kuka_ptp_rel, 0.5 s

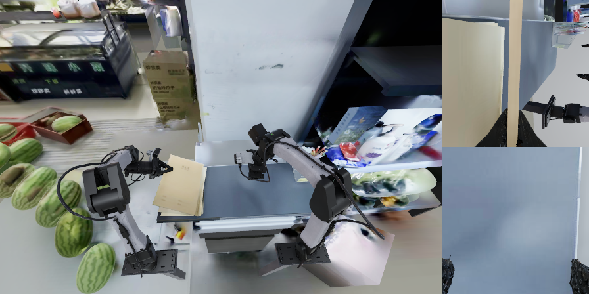R joints 25 102 90 -67 -12 -63, 320 -120 165, 7 27 -96, 100 -4 7, 88. L joints 15 113 77 -62 63 19, 362 249 131, 16 -88 -45, -10 -46 88, 6. Camera -115 36 885, 62 -4 -78, -5 -100 0

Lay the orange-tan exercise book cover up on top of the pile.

R: GRIP(88.4)
L: PTP_REL {A1 -0.09, A2 0.14, A3 -4.84, A4 7.06, A5 0.12, A6 -2.20}
L: GRIP(3.9)
